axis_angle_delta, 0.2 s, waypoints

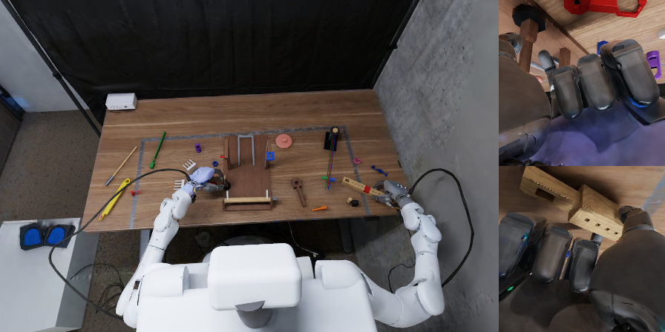R 433 -582 18, 13 22 -97, -86 51 0, 27, tips -60 -148 236, -58 -183 236, -27 -148 137, -6 -149 133, 15 -156 127. L 494 106 63, 6 -50 -86, 100 7 3, 23, tips -52 156 228, -52 186 228, -23 156 128, -4 159 124, 14 165 116. Camera -113 17 1304, 48 -2 -87, -4 -100 0

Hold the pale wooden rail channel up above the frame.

right position: 0.1 0.0 2.1; rotation: -0.22 -0.95 -0.23 0.2; gripper: 0.0
left position: 0.0 0.0 0.0; rotation: 0.75 0.01 0.66 0.1; gripper: 2.6; thumb: 0.0 0.0 0.0; index: 0.0 -0.1 0.0
